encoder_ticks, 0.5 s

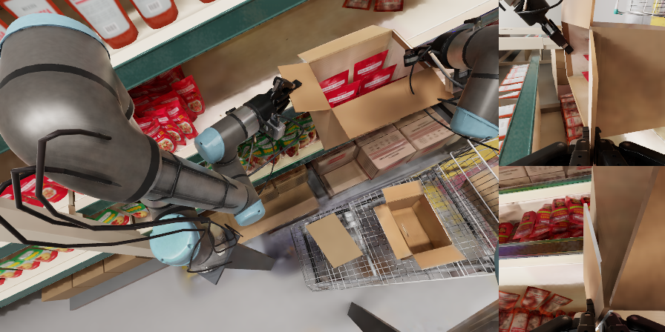R joints 97 -63 99 -171 -65 -25, 719 -9 223, 58 49 -65, -66 75 -3, 6. L joints 53 -77 152 -240 -72 -90, 502 235 254, 93 -30 -24, -20 15 -97, 5. Camera 79 26 771, 27 37 -89, 45 -86 -23
3149,1334,3173,105,1304,1760,6,2654,1166,3781,-688,1232,1026,5

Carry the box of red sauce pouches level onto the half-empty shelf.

3149,1343,3147,120,1314,1752,0,2649,1159,3772,-678,1246,1017,0
